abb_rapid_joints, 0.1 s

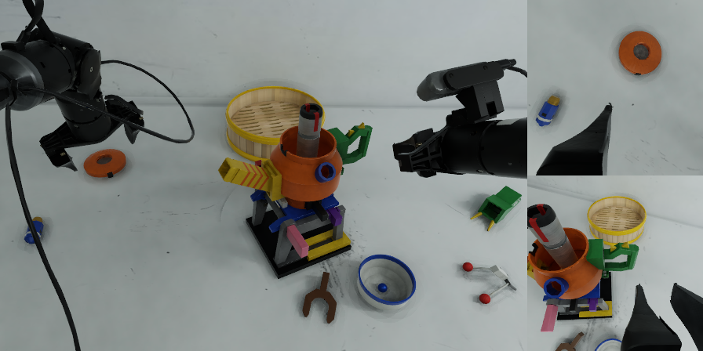R joints 10 84 -56 37 16 -43, 410 -183 209, 74 32 -59, 39 -92 0, 33. L joints -6 121 -105 14 55 -51, 517 287 117, 39 17 -90, 60 -79 11, 97. Camera 14 19 515, 74 -1 -67, 0 -100 1
T_ROB_R: MoveAbsJ [9.5,83.9,-56.1,37.3,15.9,-43.1], vmax, fine, tool0;
T_ROB_R: g_MoveTo 32.9;
T_ROB_L: MoveAbsJ [-5.8,121.4,-104.6,14.3,55.4,-50.5], vmax, fine, tool0;
T_ROB_L: g_MoveTo 96.9;

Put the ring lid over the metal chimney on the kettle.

T_ROB_R: g_MoveTo 34.2;
T_ROB_L: MoveAbsJ [-7.1,128.1,-109.6,25.5,54.1,-60.2], vmax, fine, tool0;
T_ROB_L: g_MoveTo 97.4;
